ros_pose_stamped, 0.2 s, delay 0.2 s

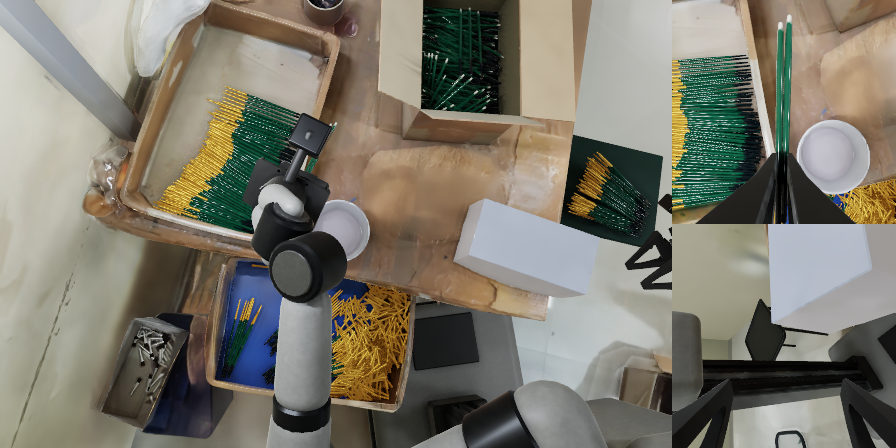R 213 -182 113, -26 85 -45, 48 -29 -83, 69. L 422 377 235, 43 -31 -84, -57 -82 1, 7. Camera 242 398 940, 15 -8 -98, -14 -99 6
right_pose: {position: {x: 0.2134, y: -0.1824, z: 0.1133}, orientation: {x: -0.804, y: -0.283, z: -0.022, w: 0.523}}
right_gripper: {position: 0.0688}
left_pose: {position: {x: 0.4225, y: 0.3774, z: 0.2352}, orientation: {x: 0.917, y: -0.284, z: 0.264, w: 0.089}}
left_gripper: {position: 0.0066}

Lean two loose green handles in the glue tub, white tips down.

right_pose: {position: {x: 0.2134, y: -0.1823, z: 0.1132}, orientation: {x: -0.804, y: -0.283, z: -0.022, w: 0.523}}
right_gripper: {position: 0.0698}
left_pose: {position: {x: 0.3579, y: 0.3762, z: 0.1491}, orientation: {x: 0.940, y: -0.305, z: 0.145, w: 0.051}}
left_gripper: {position: 0.0000}
